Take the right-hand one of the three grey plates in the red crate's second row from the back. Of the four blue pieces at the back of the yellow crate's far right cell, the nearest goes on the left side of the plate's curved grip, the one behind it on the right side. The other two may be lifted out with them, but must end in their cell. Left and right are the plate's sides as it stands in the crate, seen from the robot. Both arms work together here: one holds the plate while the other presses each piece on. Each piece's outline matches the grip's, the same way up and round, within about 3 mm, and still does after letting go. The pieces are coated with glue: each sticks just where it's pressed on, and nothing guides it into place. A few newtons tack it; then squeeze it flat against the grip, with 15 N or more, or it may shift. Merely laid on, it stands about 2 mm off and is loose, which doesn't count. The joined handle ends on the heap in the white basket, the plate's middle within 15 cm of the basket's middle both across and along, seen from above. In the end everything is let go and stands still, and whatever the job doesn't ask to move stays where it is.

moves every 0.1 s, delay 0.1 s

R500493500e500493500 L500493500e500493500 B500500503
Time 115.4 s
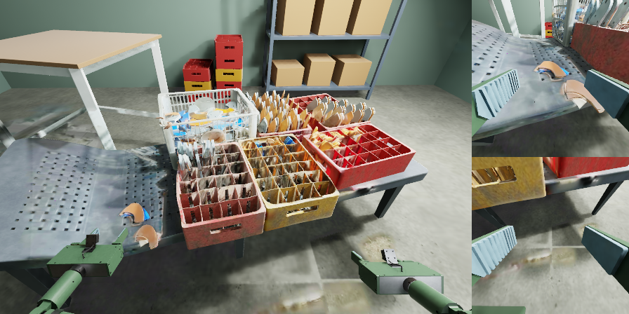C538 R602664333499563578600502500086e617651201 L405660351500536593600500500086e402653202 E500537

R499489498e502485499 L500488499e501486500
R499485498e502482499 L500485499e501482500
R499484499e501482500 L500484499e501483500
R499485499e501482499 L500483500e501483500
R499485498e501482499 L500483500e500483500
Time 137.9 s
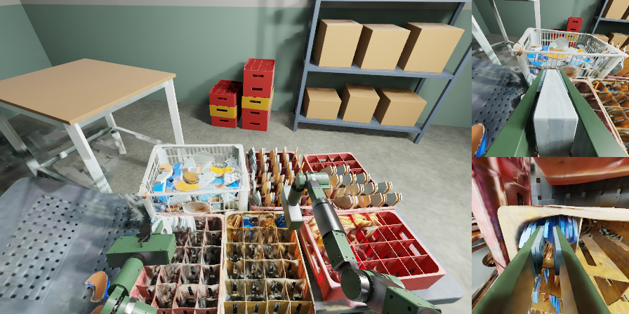C539 R550710396499599514504514401011e565634303 L438659359500540592600496502012e418662217 E500537

hold
hold
hold
hold
R498499500500500500490 L507498498508507505490
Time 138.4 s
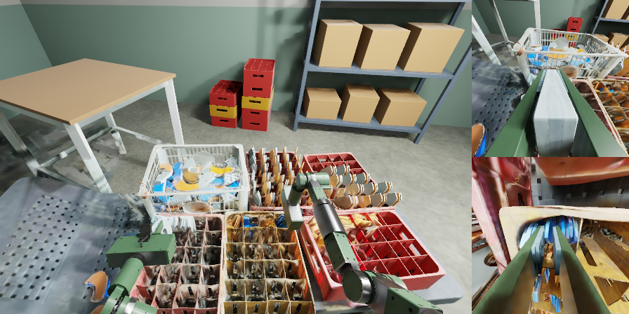C539 R551710396499599515504515401011e566635302 L438659359500540592600496502012e417662216 E500537

R497497499500500500490 L514497496516513509490
R500497500499500500500 L515500493517515510490
R504497501497500500500 L515499493517515511490
R503490500493500499500 L515498493517515511490
R500482500491500499498 L515497493517515510490
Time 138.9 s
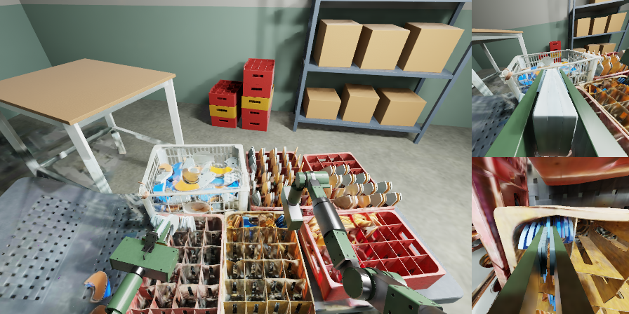C539 R550709395499599510504510401003e566633304 L446656358520512597596516479012e408660208 E500537

R498470502493500500498 L515497494517515510490
R497461502496499500498 L515496494518514510490
R498452501 L514496494518514510490e516501509
R499445500499499499498 L513496494517515509490
R498452495501494495498 L513496494518515510490
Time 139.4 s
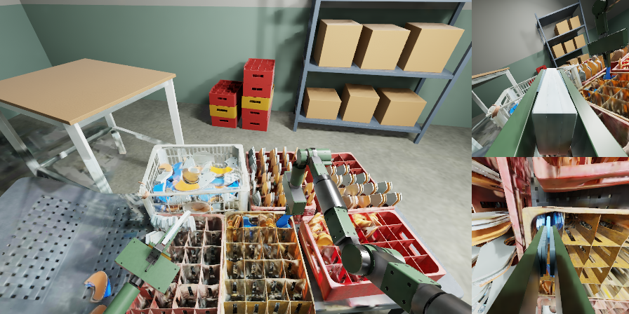C539 R551690395500600501504501400004e565625311 L454655353547487587582544462012e416659206 E500537

R497460492504489491498 L514496494518514510490
R494472486507482486498 L514496494517515509490
R493481482508475482498 L514496494517515510490
R492485480508474480498e499528474 L514496494518515510490
R492486481509474480498e507529474 L515496493518515510490
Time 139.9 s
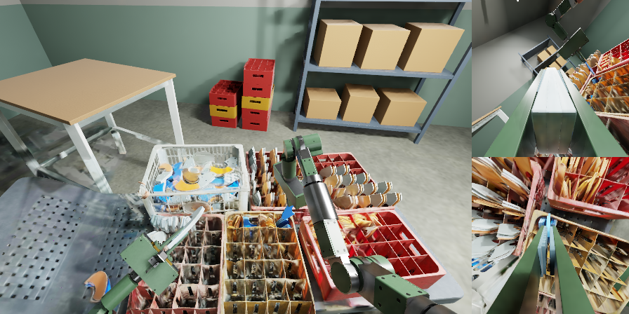C539 R549671389522596516537506407004e559631304 L462654350573473563559571461012e405663221 E500537

R495485482510473480498 L517499493517515511490
R497485483510474480498 L519502491517516511490
R495486482510474480498 L523507489516516512490
R493486481509474480498 L527511487515516513490
R492486480509474480498 L530514485514517513490
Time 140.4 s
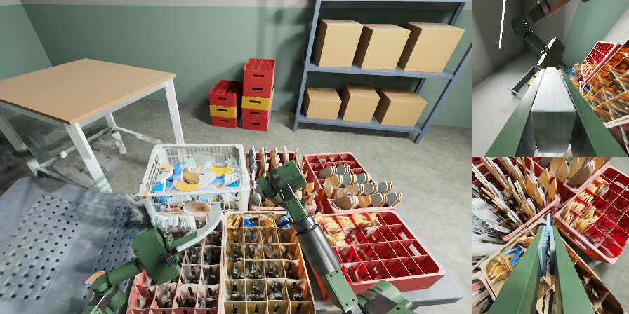C539 R545662379540578549579498439004e566645290 L473656344593476529532591473012e393663241 E500537

R493485481510474480498 L531516484513517513490
R493485481509473480498 L531516485514517513490
R492485481509473480498 L530516485514517513490e490490542
R492487480510475479498 L526510488511514510490e494491535
R490488479510475478498 L523507491509511508490
